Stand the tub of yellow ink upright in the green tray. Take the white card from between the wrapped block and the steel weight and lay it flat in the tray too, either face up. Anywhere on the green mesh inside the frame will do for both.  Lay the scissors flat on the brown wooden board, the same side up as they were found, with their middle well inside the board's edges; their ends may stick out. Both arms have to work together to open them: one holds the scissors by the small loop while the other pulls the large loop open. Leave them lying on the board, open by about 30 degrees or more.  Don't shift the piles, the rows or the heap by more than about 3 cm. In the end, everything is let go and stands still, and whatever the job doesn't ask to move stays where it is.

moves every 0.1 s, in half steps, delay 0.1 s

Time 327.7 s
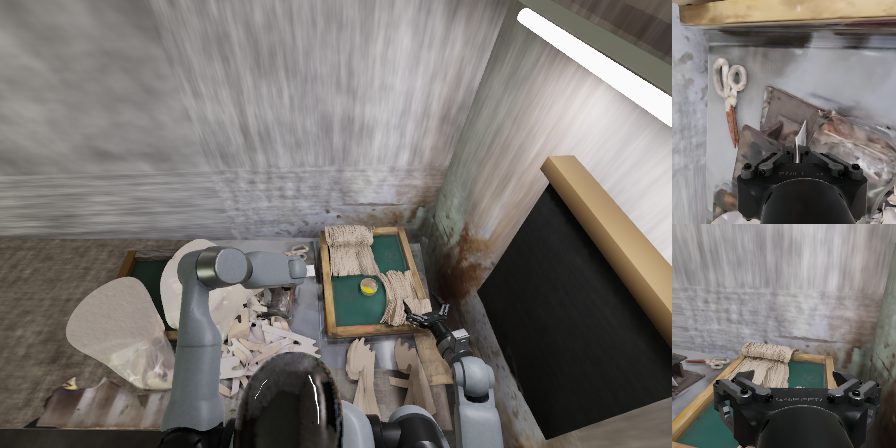C550 R573742377473527592596501528102e591750221 L453792412477589540518544412008e433653342

L500510503
L499508506
L499508506
L498508504
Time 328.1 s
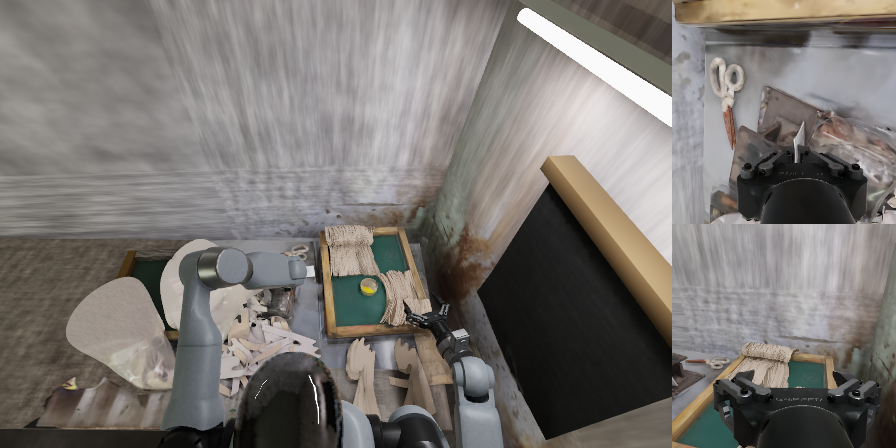C550 R573742377473527592596501528102e591750221 L453794413477589539518544412008e434654343

L498506504
L499506506
L499508506
L498508504
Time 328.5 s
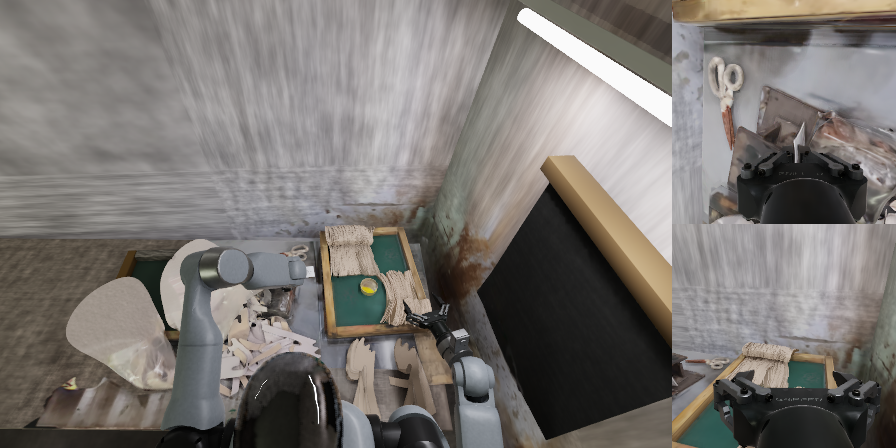C550 R573742377473527592596501528102e591750221 L452796413477589539518544412008e434656343

L496508505
L499504506
hold
hold
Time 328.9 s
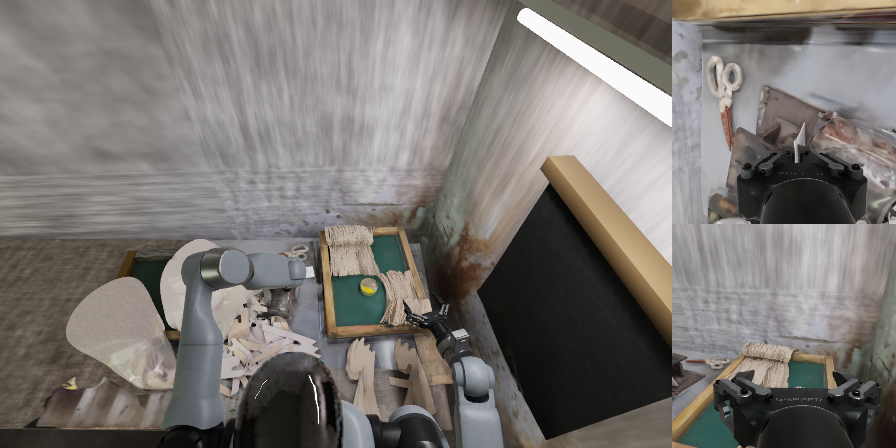C550 R573742377473527592596501528102e591750221 L452797414477589540518544412008e434657343

hold
hold
L500500500500502500492
L500502500500502500492
hold
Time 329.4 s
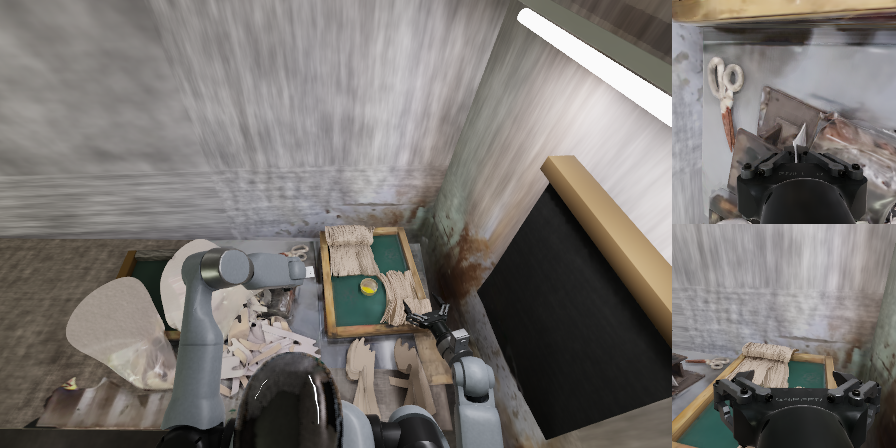C550 R573742377473527592596501528102e591750221 L452797414478589540518544412004e434657343

hold
hold
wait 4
L501490494
L501482492
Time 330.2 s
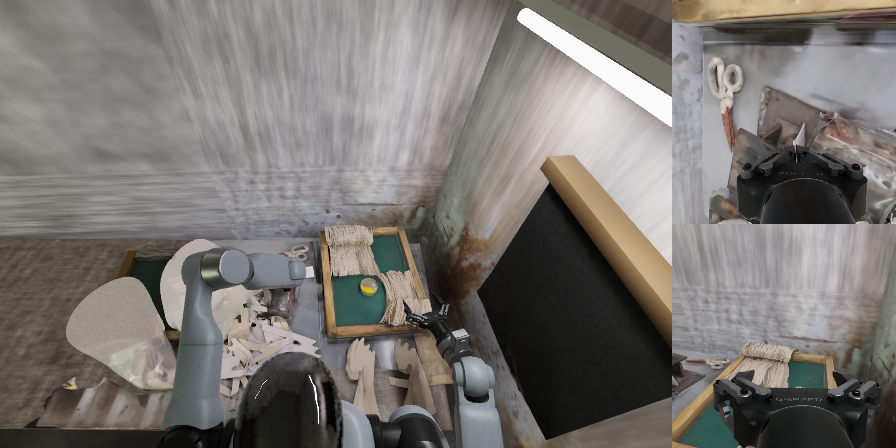C550 R573742377473527592596501528102e591750221 L452796414478589540517544412003e434656343

L503474490
L507470490
L509470489
L507474490
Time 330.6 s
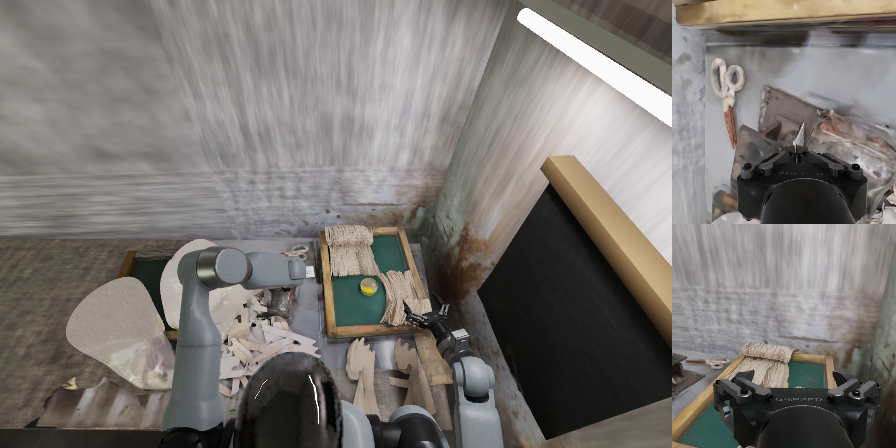C550 R573742377473527592596501528102e591750221 L453791412478589540517544412003e433652341

L509476491
L513474491
L516472491e517474486
L517472493e520474486
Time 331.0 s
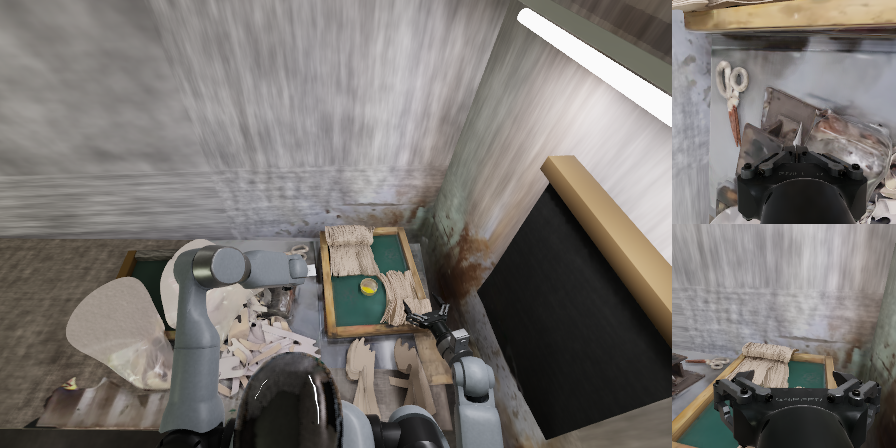C550 R573742377473527592596501528102e591750221 L455786410478589540518544412003e434648339

L514472495
L512472496
L518472494
L514480495
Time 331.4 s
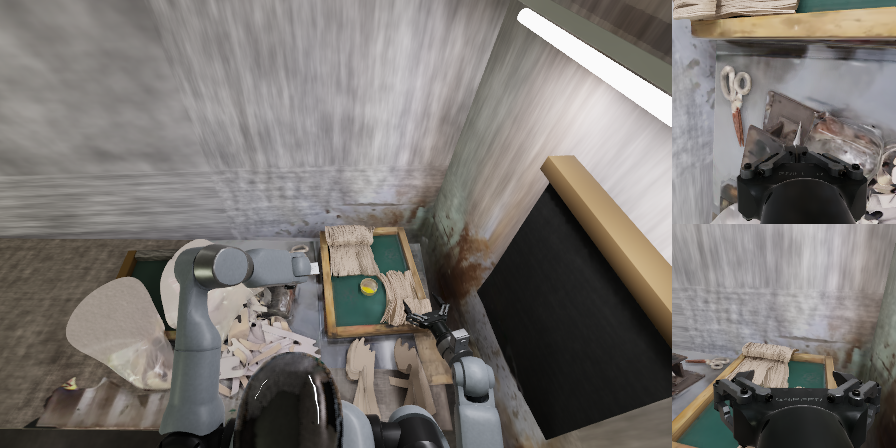C550 R573742377473527592596501528102e591750221 L458781409478589540518544412002e436644337

L513480498
L513474501
L518468504
L516470506
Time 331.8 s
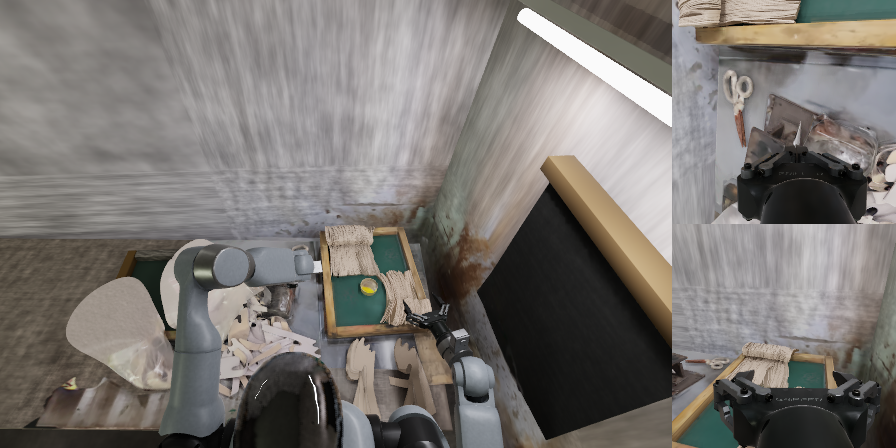C550 R573742377473527592596501528102e591750221 L461777408478589539517543412002e438641335

L515470507
L516468506
L519468506
L515472507500500497498
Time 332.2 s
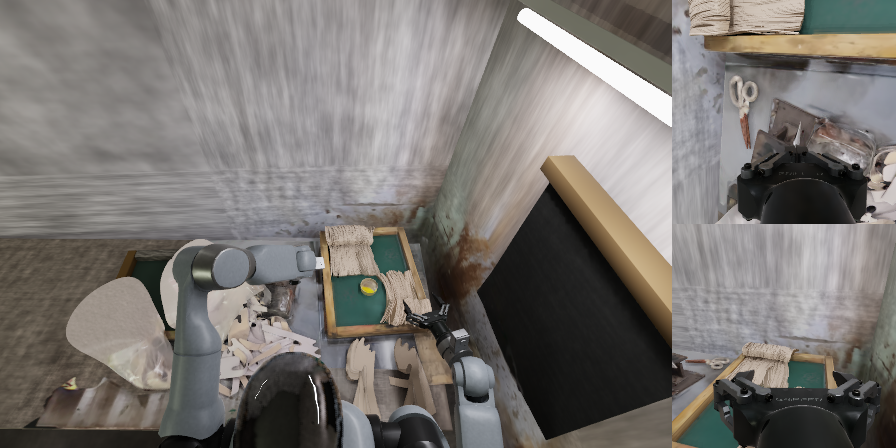C550 R573742377473527592596501528102e591750221 L463772409480589540518543412002e439639333

L508484504
L503490505
L502494503
L502494503
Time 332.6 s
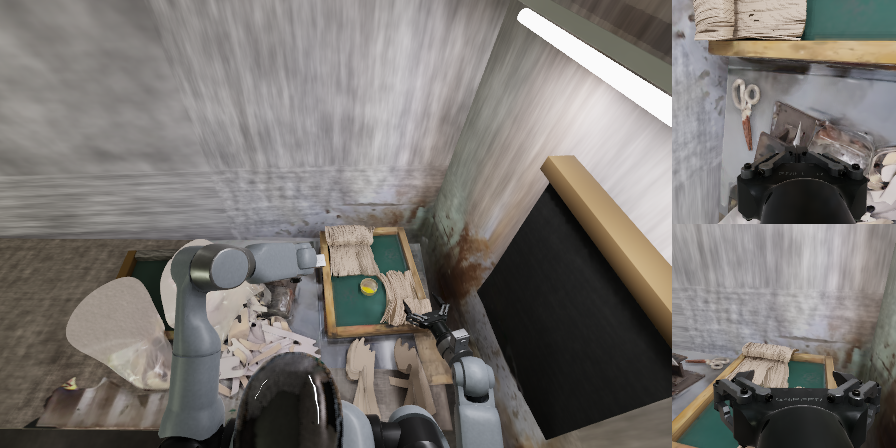C550 R573742377473527592596501528102e591750221 L464771409480590540518543412002e439637332

L502494503
L502496503
L502496503
hold
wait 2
